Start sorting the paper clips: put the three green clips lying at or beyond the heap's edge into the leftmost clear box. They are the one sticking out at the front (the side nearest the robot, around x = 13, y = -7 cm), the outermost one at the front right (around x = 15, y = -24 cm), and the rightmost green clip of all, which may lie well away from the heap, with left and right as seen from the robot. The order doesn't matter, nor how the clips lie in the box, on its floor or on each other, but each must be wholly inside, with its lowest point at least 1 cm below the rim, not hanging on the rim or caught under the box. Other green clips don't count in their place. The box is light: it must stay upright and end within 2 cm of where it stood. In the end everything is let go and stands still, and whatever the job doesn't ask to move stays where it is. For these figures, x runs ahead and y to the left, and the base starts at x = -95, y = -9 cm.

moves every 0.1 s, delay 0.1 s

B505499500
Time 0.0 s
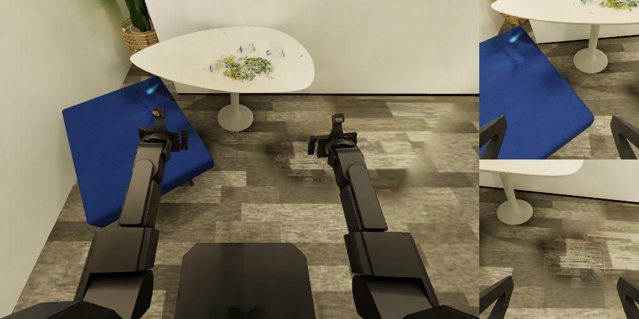C560 R578637349511556582599484498099e581611232 L440633352492553585599512502099e435611234

R499502499 B510498498
R499503499 L501501499 B514497496
R499503499 L501502499 B518496496
R499503499 L501501499 B519495495
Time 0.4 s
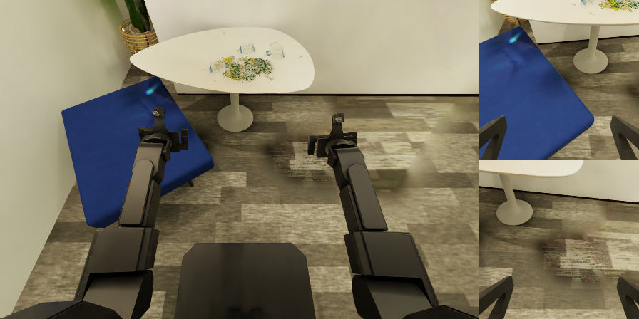C560 R578637349511556582599484498099e581611232 L440633353492553585599512502099e435611235

R499502499 B520494495
B520494495
B520494495
B520494495
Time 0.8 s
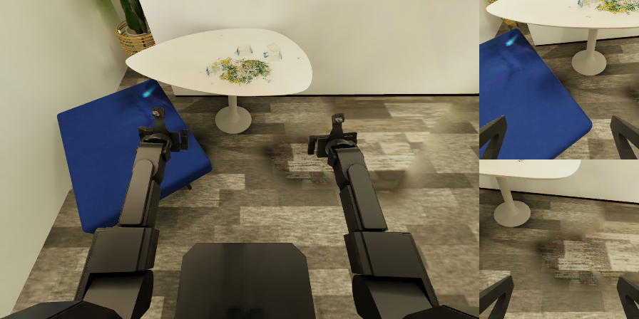C561 R579631349509556582599484500099e585604231 L441626350490553584599512504099e438604231

B519494495
B519494495
B519494495
B519494495
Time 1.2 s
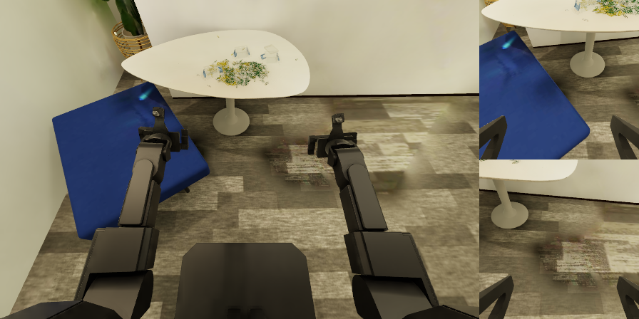C561 R578631351509556582599484500099e583605233 L440627352491553585599512503099e436605234

B520494495
B520494495
B520494495
B520494496
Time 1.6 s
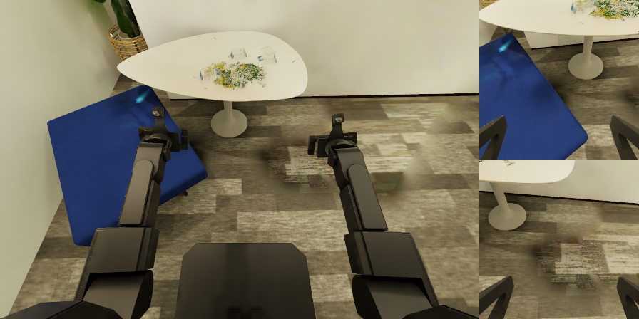C561 R577628348510556582599484498099e581602231 L439624352492553585599512502099e434602233

B519494495
B519494495
B519494495
B520494495
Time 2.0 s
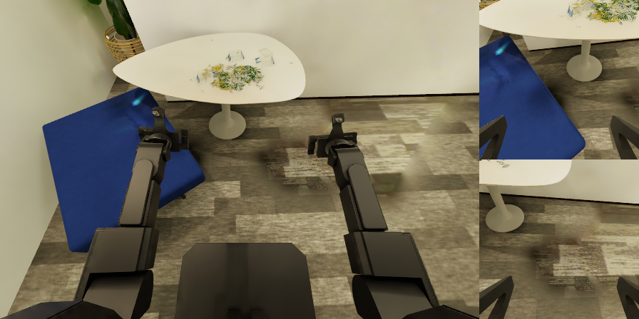C561 R578633349510556582599484499099e583607232 L441629351491553585599512503099e437607233

B520495495
B520495495
B520495495
B519494496
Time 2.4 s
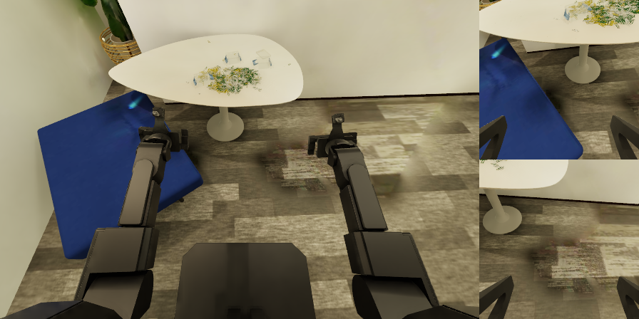C560 R580631348512556582599484497099e582605231 L442627353493553585599512501099e435605235

B519494496
B519494495
B520494495
B520494495
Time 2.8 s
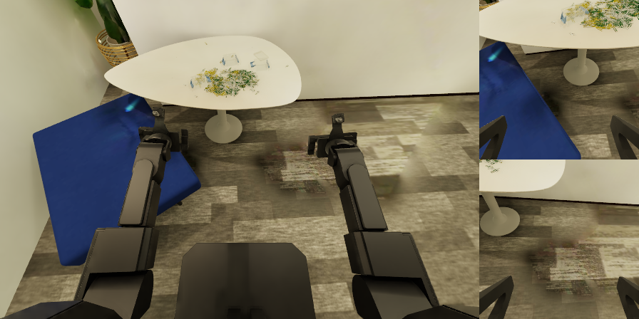C560 R583630346511556582599484497099e585604229 L445626351493553585599512501099e439604233

B520494495
B520494495
B520494495
B519494495
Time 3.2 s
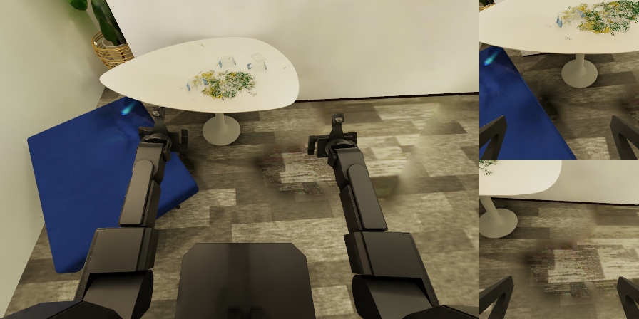C561 R581632348512556582599484496099e582606231 L443628354494553585599512500099e435606236

B519494495
B519494495
B520495495
B520495495
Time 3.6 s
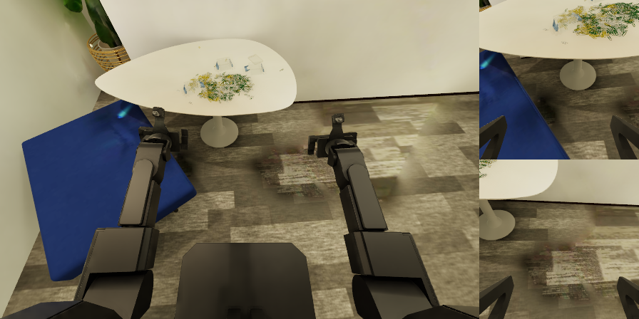C560 R577632348511556582599484498099e580606231 L439628352492553585599512502099e434606234

B520495495
B520494495
B520494495
B519494495
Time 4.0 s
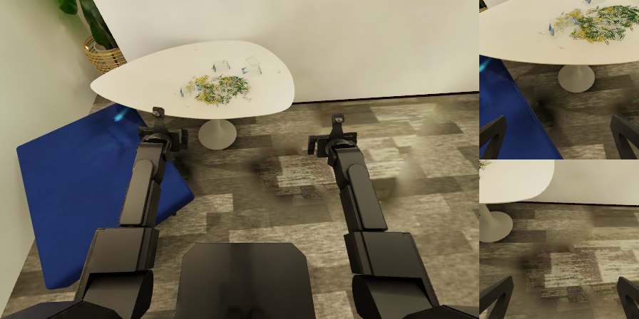C561 R576633349511556582599484498099e579607232 L438629353492553585599512502099e432607235

B519494495
B519494495
B520494495
B520494495
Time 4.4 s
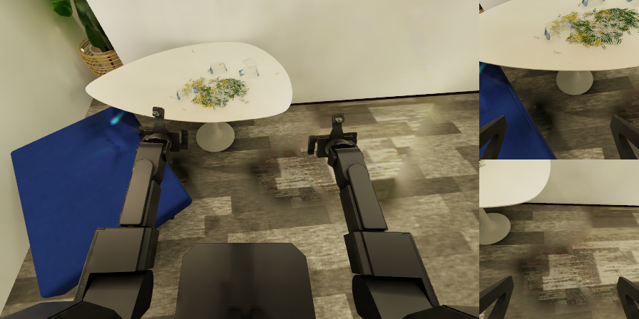C561 R580631352511556582599484497099e582605234 L442627356492553585599512501099e435605238

B520494495
B520494495
B520495496
B520495496
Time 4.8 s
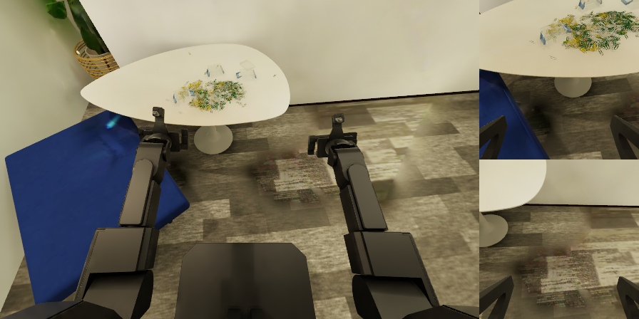C561 R577634349511556582599484498099e581608232 L439630353492553585599512502099e434608235

B520495495
B519494495
B519494495
B519494495
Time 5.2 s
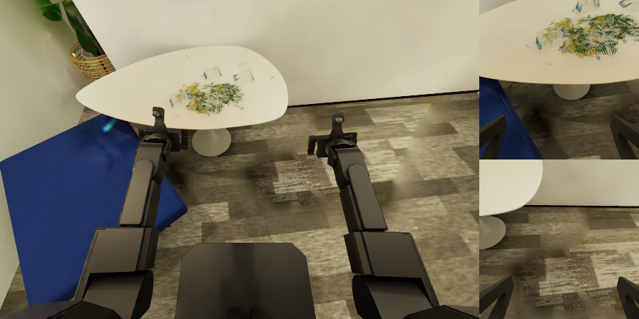C561 R576632351511556582599484498099e579606234 L438628355492553585599512502099e432606237

B520494495
B520494495
B520494495
B520494495
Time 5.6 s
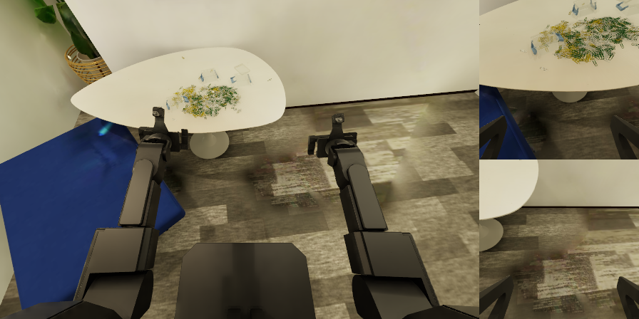C561 R573635347510556582599484498099e577609230 L436631350492553585599512502099e430609232

B520494495
B520495495
B519495495
B519495495
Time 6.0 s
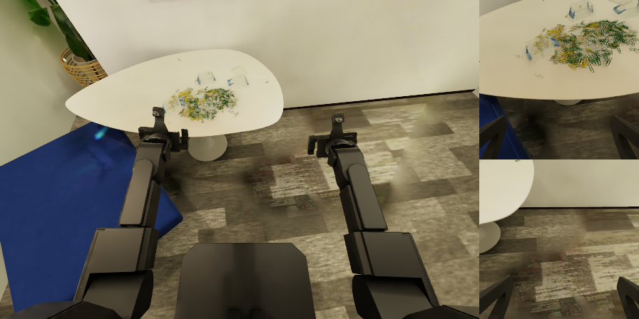C560 R577636349510556582599484499099e581610232 L439632352491553585599512503099e434610233

B519494495
B520494495
B520494495
B520494495
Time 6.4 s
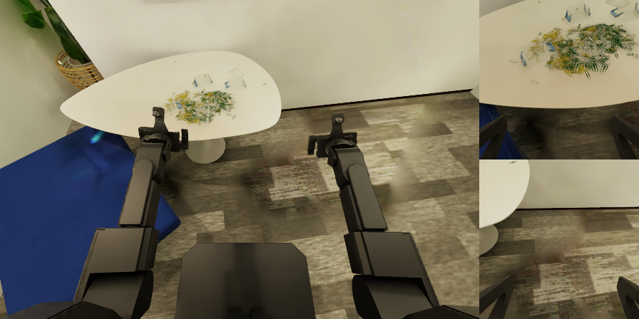C561 R578632351511556582599484498099e581606233 L440628354492553585599512502099e435606236

B520494496
B520494496
B520494495
B520495495
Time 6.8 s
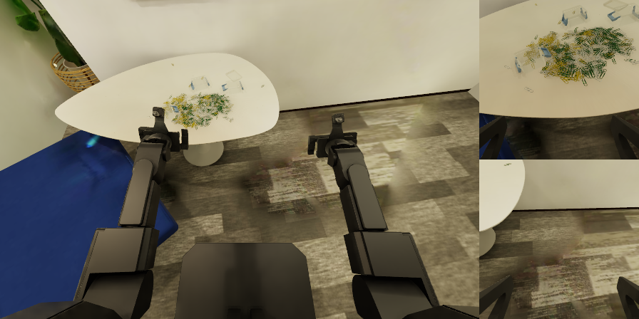C561 R575634348511556582599484498099e579607231 L438629352492553585599512502099e432607234

B520495495
B519495495
B519494495
B519494495
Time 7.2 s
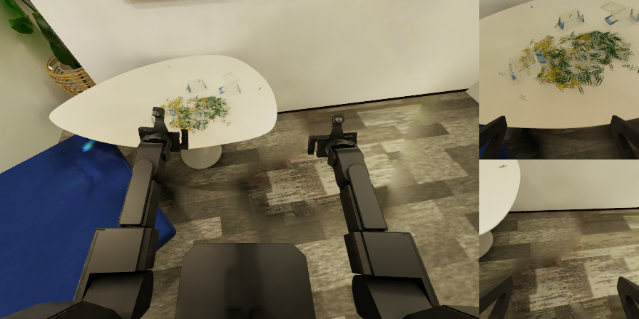C561 R578636353510556582599484499099e582609236 L440631356491553585599512503099e436609237

B520494495
B520494495
B520494495
B520494495
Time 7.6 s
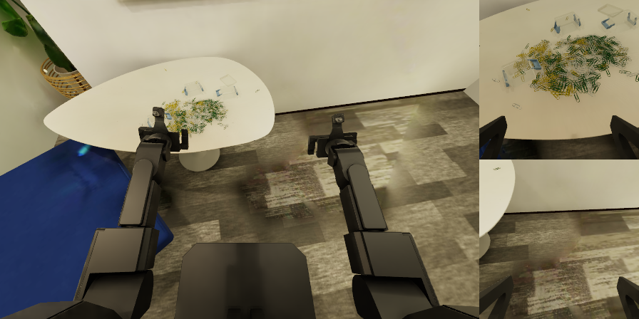C560 R578630354511556582599484498099e581604237 L440626358492553585599512502099e434604240

B520495495
B520495495
B520495495
B520494495
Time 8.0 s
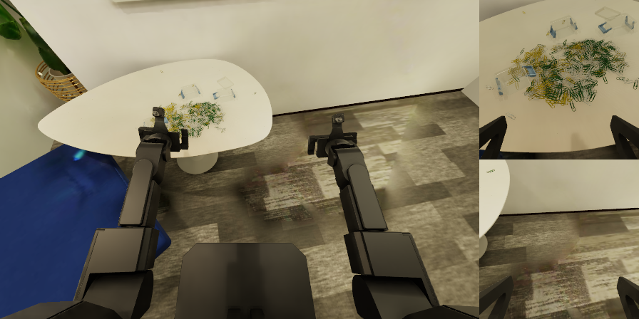C560 R577630352510556582599484499099e582604235 L439626355491553585599512503099e435604236

B520494495
B519494495
B519494495
B519494495
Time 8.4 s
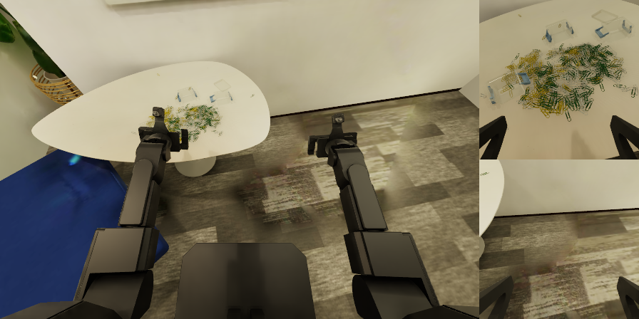C561 R574630352510556582599484498099e578604235 L437626356492553585599512502099e431604238

B520495496
B520495496
B520495495
B520494495
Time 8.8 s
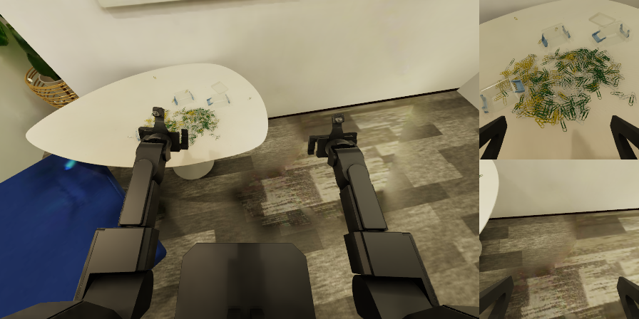C561 R576633351510556582599484499099e580607233 L438629353491553585599512503099e433607235

B520494495
B520494495
B520494495
B520494495
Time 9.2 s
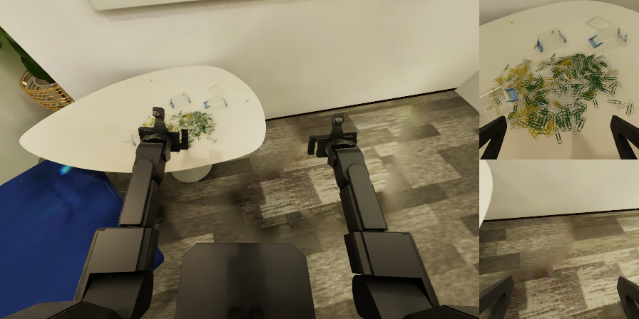C561 R581631350511556582599484498099e584605233 L443627354492553585599512502099e437605236

B520494495
B520495495
B520495495
B520495495
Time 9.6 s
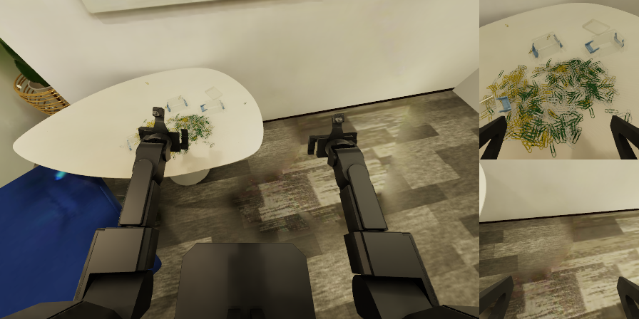C561 R578632350510556582599484499099e582606232 L440628352491553585599512503099e435606234

B519494495
B519494495
B519494495
B520494495
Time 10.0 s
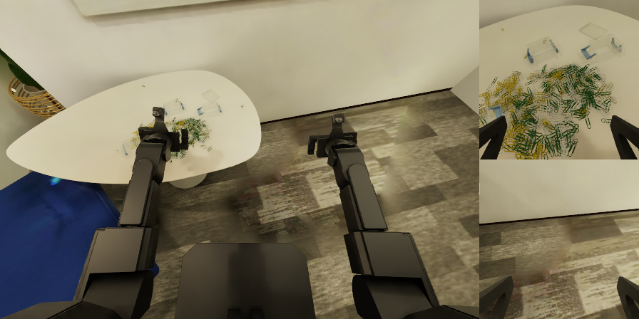C561 R577632348510556582599484498099e581606231 L439628352492553585599512502099e434606233

B520495495
B520495495
B520495495
B520494495
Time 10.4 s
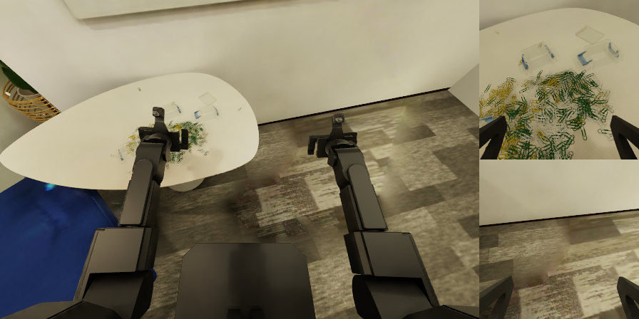C561 R576632350510556582599484499099e581606233 L439628353491553585599512503099e434606234

B520494495
B520494496
B520494496
B520495495
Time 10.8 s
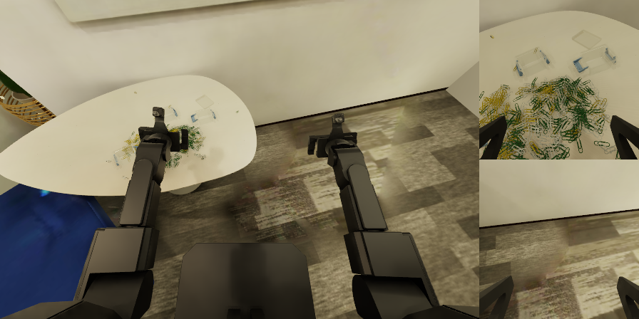C561 R580633352508556582599484501099e586606234 L442628352490553584599512505099e439606233

B520495495
B520495495
B520494495
B520494495
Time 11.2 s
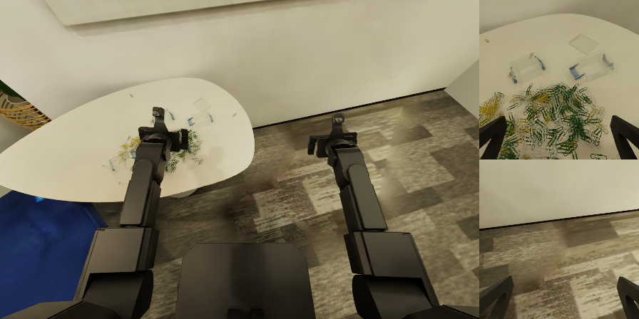C561 R576631347511556582599484498099e579605230 L438627352492553585599512501099e432605233

B520494495
B520494495
B520495495
B520495495
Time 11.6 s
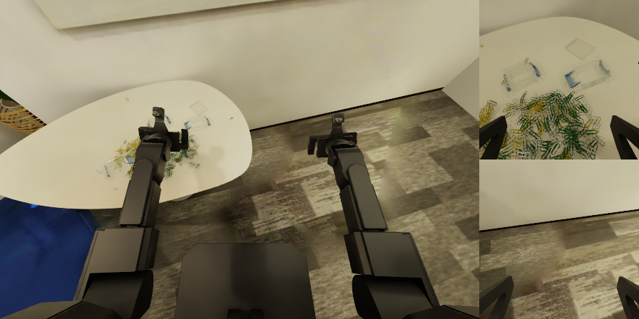C561 R574627350510556582599484499099e579601232 L436623352491553585599512503099e432601234

B520495495
B519494495
B519494495
B519494495
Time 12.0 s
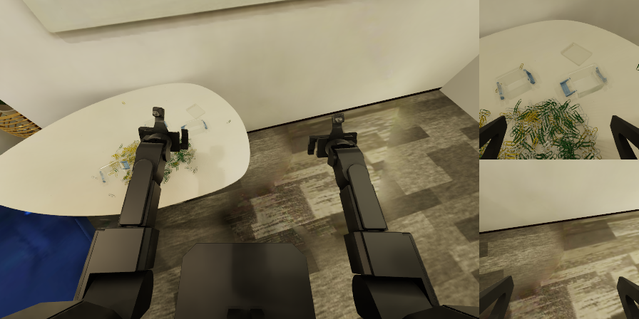C560 R578629351510556582599484499099e582603234 L440625354492553585599512502099e435603236

B520494495
B520495495
B520495495
B520495495
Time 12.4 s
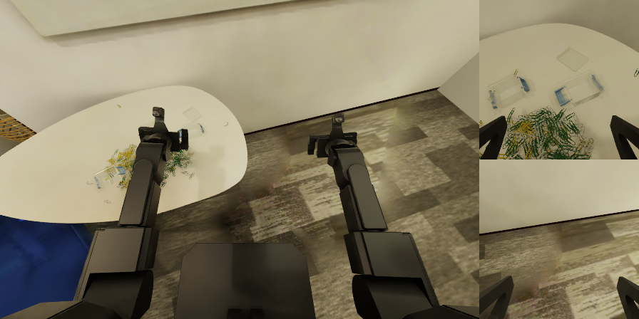C560 R576633350511556582599484498099e579607233 L438629354492553585599512502099e433607236

B520495495
B520494496
B520494495
B520494495
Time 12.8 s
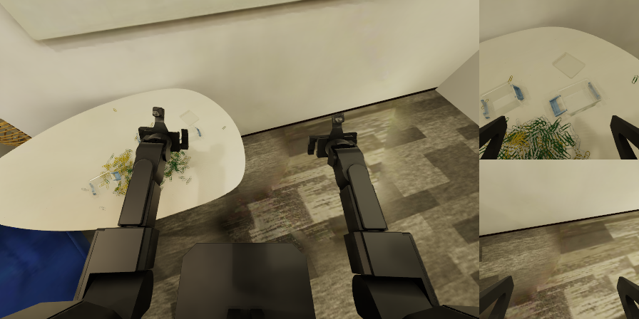C561 R582631348510556582599484498099e586605231 L445627352492553585599512502099e439605233

B520494495
B520495495
B520495495
B520495495
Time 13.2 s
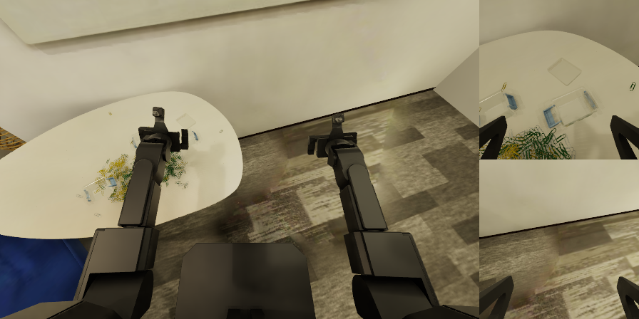C560 R577633349510556582599484499099e581607232 L439629352491553585599512503099e434607234

B520495495
B520494496
B520494495
B520494495
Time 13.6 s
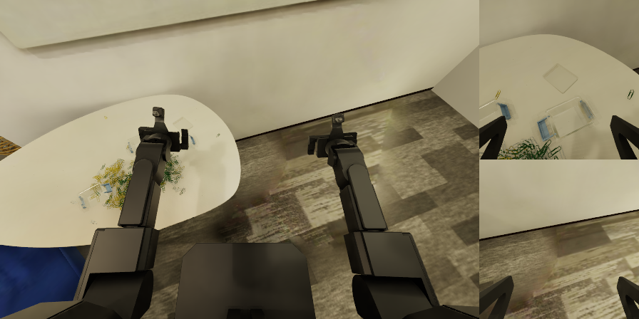C561 R577633350510556582599484499099e581607233 L439629353492553585599512502099e434607235

B520494495
B520495495
B520495495
B520495495
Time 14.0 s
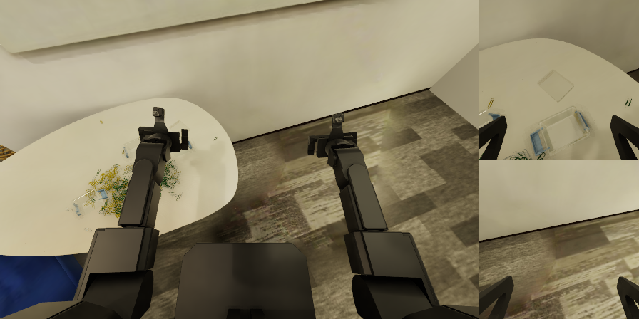C561 R576633345510556582599484499099e580606227 L438629348491553585599512502099e433607230

B520495495
B520494495
B520494495
B520494495
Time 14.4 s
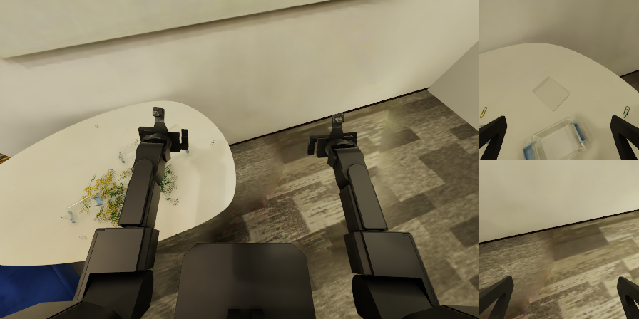C561 R580636344511556582599484498099e583610227 L442632348492553585599512502099e436610230

B520494495
B520495495
B520495495
B520495496
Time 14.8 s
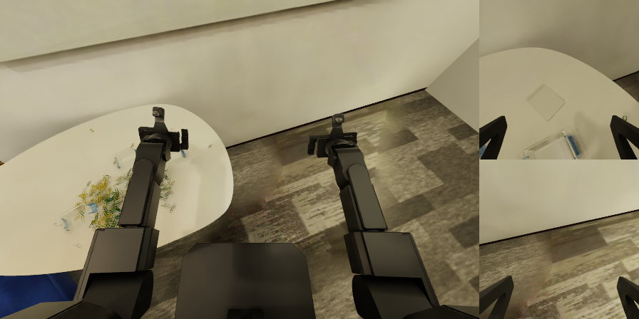C560 R579633349511556582599484497099e582606231 L441629353492553585599512501099e435607235

B520495496
B515496497
B510497498
B505498498
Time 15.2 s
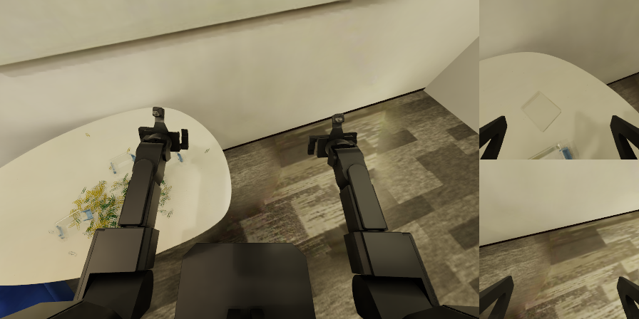C561 R573632351510556582599484498099e577605234 L436628354492553585599512502099e430606236

hold
hold
hold
hold
L508507501493503501460
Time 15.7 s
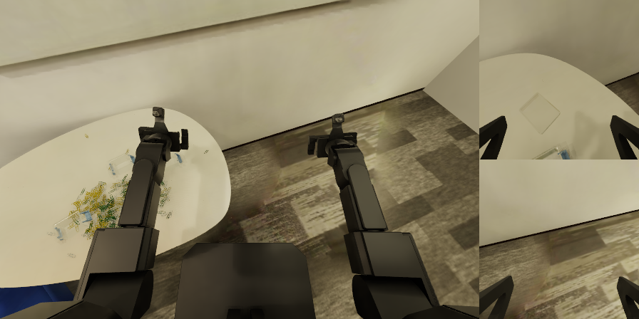C561 R579633349511556582599484498099e582607231 L441629353492553585599512502099e436607235

L516513501487507502460
L520512504486509503460
L516512506486509503460
L513515504485508503471
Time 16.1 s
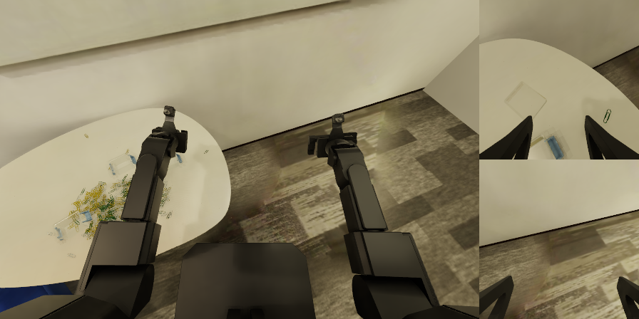C561 R579633349511556582599484498099e582607231 L448633352498567574599513490042e435606239

L513518503484508503487
L516518504485509503500
L515517504485508503500
L514518502484508503500
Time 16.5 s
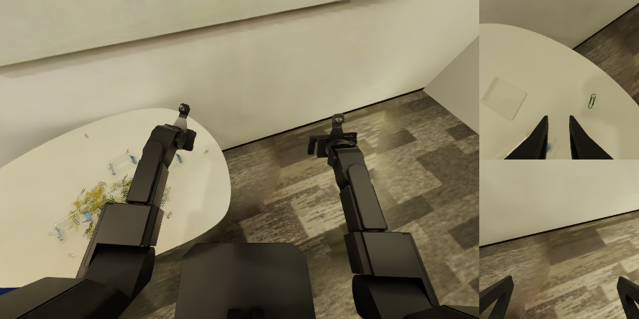C561 R579633349511556582599484498099e582607231 L456639352504582558596513475020e435604248

L515518502484508503500
L517519502484508503500
L518519502484508502500
L520521502483508501500
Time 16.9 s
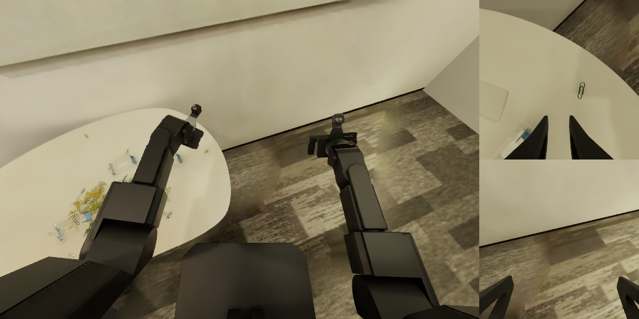C561 R579633349511556582599484498099e582607231 L460645352505592538592511462020e435600258

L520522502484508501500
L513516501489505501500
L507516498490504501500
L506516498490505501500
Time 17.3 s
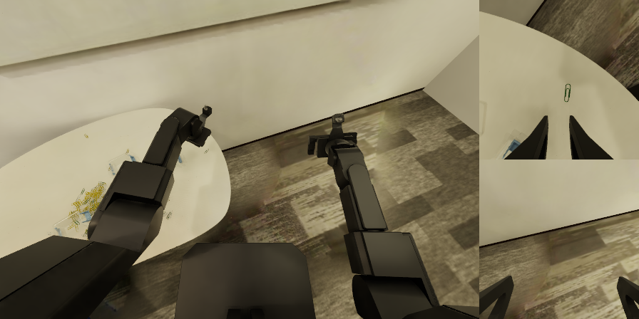C561 R579633349511556582599484498099e582607231 L465650353505598521587506452020e438596269

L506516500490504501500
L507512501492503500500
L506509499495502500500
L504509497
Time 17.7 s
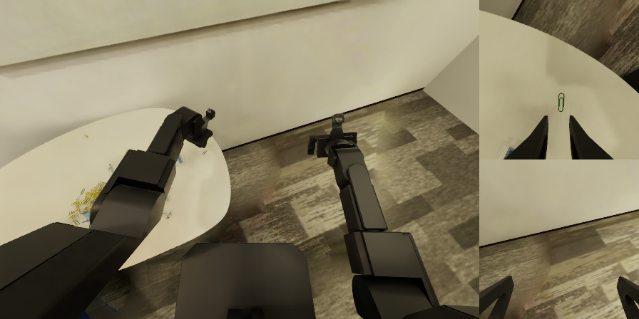C561 R579633349511556582599484498099e582607231 L465654353504599511585502447020e439593274

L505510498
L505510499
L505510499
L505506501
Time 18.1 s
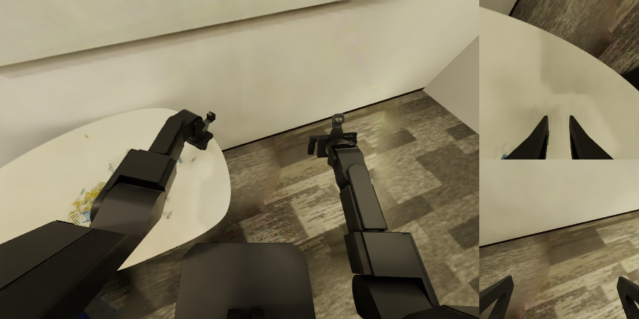C561 R579633349511556582599484498099e582607231 L466657352505599509585501447020e439592275

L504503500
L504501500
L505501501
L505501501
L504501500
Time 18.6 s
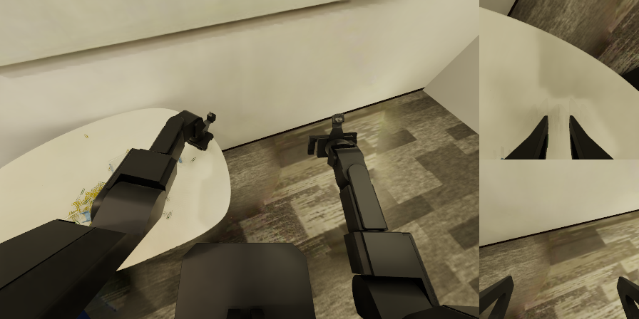C561 R579633349511556582599484498099e582607231 L466658352505599509585500447020e439592276

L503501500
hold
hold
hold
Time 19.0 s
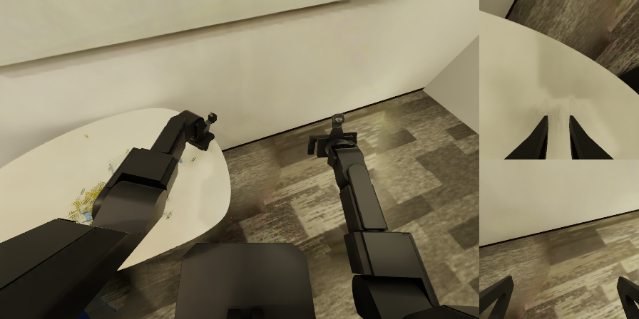C561 R579633349511556582599484498099e582607231 L467658352505600509585500447020e440592276

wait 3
L493500495498500501500
L485500489497500502500
L478500486497500502500
L474499485498499502500
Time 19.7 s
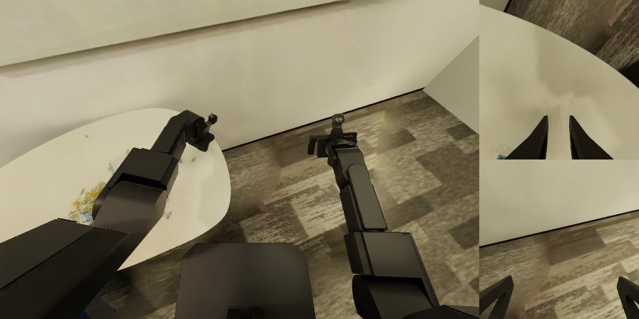C561 R579633349511556582599484498099e582607231 L466658350503600505584500445020e439592275

L471500486498498502500
L476499489499498501500
L481497493499499501500
L484497494
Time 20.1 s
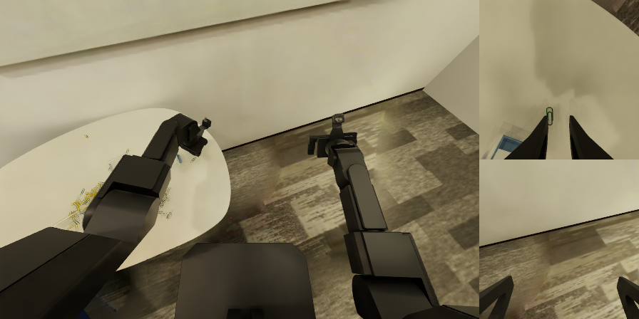C561 R579633349511556582599484498099e582607231 L459659345500600501584500445020e436593272

L484499495
L485499495500498500500
L487502496
L491505499
